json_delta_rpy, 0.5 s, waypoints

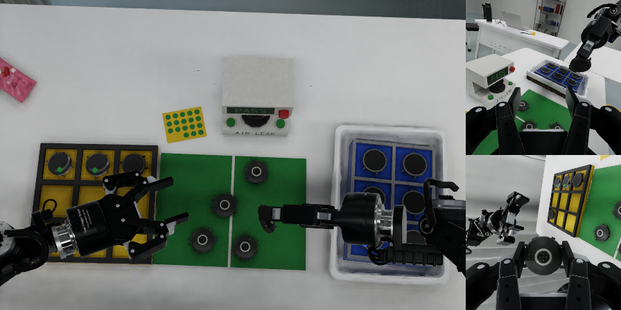R 322 -48 232, 6 93 -37, 16 -37 -92, 46. L 336 100 226, 42 -88 -20, -87 -46 19, 64. Camera 155 0 1101, 28 2 -96, 7 -100 0

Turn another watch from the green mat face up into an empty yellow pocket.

{"right": {"position": {"x": -29.8, "y": 20.0, "z": 80.2}, "rotation": {"roll": 24.2, "pitch": 14.8, "yaw": -4.9}, "grip": 0.32}, "left": {"position": {"x": -50.8, "y": -68.6, "z": 76.7}, "rotation": {"roll": -21.6, "pitch": -14.0, "yaw": -7.2}}}
